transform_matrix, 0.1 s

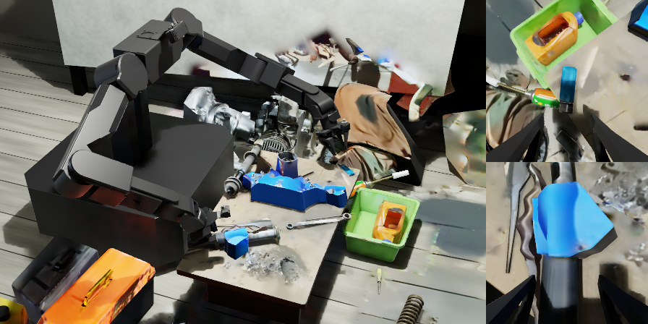R 346 -325 41, 37 39 -84, 46 -87 -19, 66. L 600 234 77, 47 -19 -86, -59 -79 -15, 48. Camera 879 -1521 1215, -29 77 -56, 94 35 0
right matrix: 0.805 0.460 0.374 0.346 0.315 -0.866 0.387 -0.325 0.502 -0.194 -0.843 0.041; gripper: 0.066
left matrix: 0.656 -0.589 0.473 0.600 -0.578 -0.794 -0.188 0.234 0.486 -0.150 -0.861 0.077; gripper: 0.048

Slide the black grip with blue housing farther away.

right matrix: 0.806 0.463 0.369 0.343 0.320 -0.865 0.387 -0.320 0.498 -0.194 -0.845 0.036; gripper: 0.068
left matrix: 0.667 -0.580 0.467 0.598 -0.562 -0.804 -0.196 0.235 0.489 -0.132 -0.862 0.078; gripper: 0.050
